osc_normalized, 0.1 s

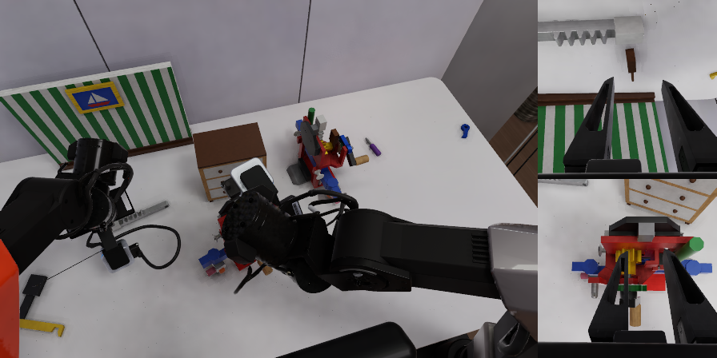R 296 -6 177, 72 24 -65, 31 -95 -1, 26. L 416 254 71, 44 24 -86, -29 95 12, 36. Camera 58 25 663, 51 -13 -85, -26 -97 0

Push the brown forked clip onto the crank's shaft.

[0.000, 0.000, 0.000, 0.000, 0.000, 0.000, 0.44, 0.032, 0.009, -0.027, -0.018, -0.011, 0.012, 0.25]
